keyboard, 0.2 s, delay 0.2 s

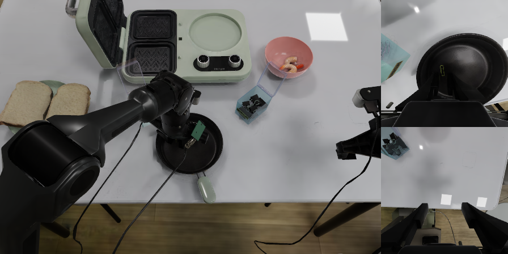R 346 539 236, 6 97 22, 99 -8 9, 70. L -35 665 316, -1 100 0, 93 1 -36, 14. Camera 680, 0 88 47, 100 0 0

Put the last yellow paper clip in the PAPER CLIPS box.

R> x1 L> a1 x13
